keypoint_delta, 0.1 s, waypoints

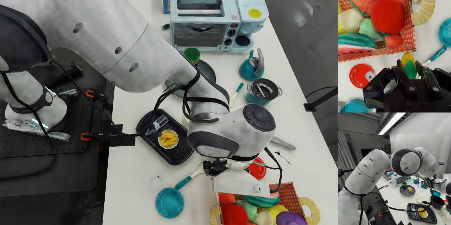R 175 664 85, -2 98 -21, -100 1 10, 42. Camera 747, 0 89 45, 100 0 0

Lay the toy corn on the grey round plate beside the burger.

R500501501459500504540499496
